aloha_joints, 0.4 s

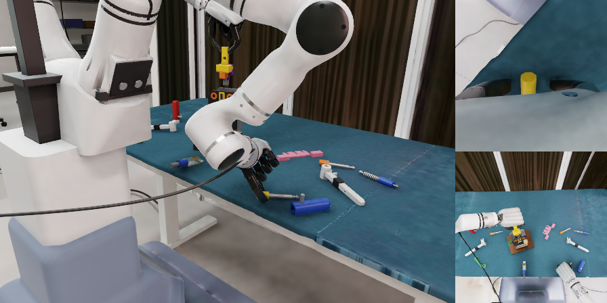R joints 23 -90 -12 -103 -71 73 277, 266 -232 9, 13 -14 -98, 74 67 0, 42, tips -12 93 126, -26 127 149, -24 69 86, -40 74 73, -55 78 62. L joints -98 -52 16 -71 126 47 -56, 456 55 295, -2 3 -100, 29 -96 -3, 17, tips -13 97 116, 3 116 149, 10 72 83, 28 75 80, 45 79 71. Camera -314 -648 377, 70 63 -35, 67 -74 0
[-1.712, -0.911, 0.279, -1.242, 2.205, 0.817, -0.976, 0.16, -0.013, 0.097, 0.116, 0.003, 0.116, 0.149, 0.010, 0.072, 0.083, 0.028, 0.075, 0.080, 0.045, 0.079, 0.071, 0.406, -1.567, -0.216, -1.796, -1.241, 1.270, 4.842, 0.40, -0.012, 0.093, 0.126, -0.026, 0.127, 0.149, -0.024, 0.069, 0.086, -0.040, 0.074, 0.073, -0.055, 0.078, 0.062]

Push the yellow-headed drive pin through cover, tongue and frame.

[-1.712, -0.911, 0.279, -1.242, 2.205, 0.817, -0.976, 0.00, -0.013, 0.097, 0.116, 0.003, 0.116, 0.149, 0.010, 0.072, 0.083, 0.028, 0.075, 0.080, 0.045, 0.079, 0.071, 0.405, -1.575, -0.215, -1.785, -1.243, 1.269, 4.845, 0.00, -0.009, 0.100, 0.116, -0.025, 0.114, 0.146, -0.024, 0.069, 0.086, -0.040, 0.074, 0.073, -0.055, 0.078, 0.062]
